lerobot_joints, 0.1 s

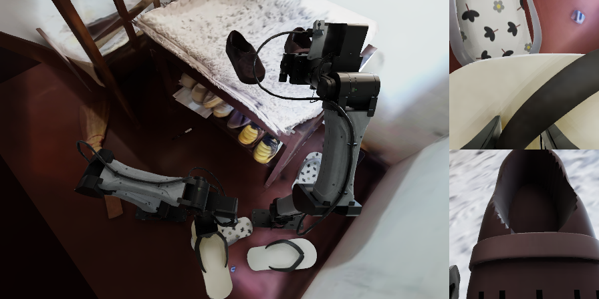R joints 4 83 128 -75 -2 2, 329 -200 484, 86 10 -50, 9 -99 -4, 97. L joints -97 69 52 -66 17 -22, -71 33 129, -30 -8 -95, -92 -24 31, 30. Camera -154 -14 871, 47 1 -88, 6 -100 2
{"right_j1.pos": 3.8, "right_j2.pos": 83.4, "right_j3.pos": 128.3, "right_j4.pos": -75.1, "right_j5.pos": -2.5, "right_j6.pos": 1.5, "right_grip.pos": 99, "left_j1.pos": -96.5, "left_j2.pos": 68.8, "left_j3.pos": 51.9, "left_j4.pos": -66.4, "left_j5.pos": 16.9, "left_j6.pos": -22.0, "left_grip.pos": 30}

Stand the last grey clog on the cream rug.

{"right_j1.pos": 4.3, "right_j2.pos": 83.9, "right_j3.pos": 128.2, "right_j4.pos": -75.2, "right_j5.pos": -0.3, "right_j6.pos": 0.0, "right_grip.pos": 100, "left_j1.pos": -100.8, "left_j2.pos": 68.5, "left_j3.pos": 53.1, "left_j4.pos": -67.9, "left_j5.pos": 23.9, "left_j6.pos": -15.1, "left_grip.pos": 0}
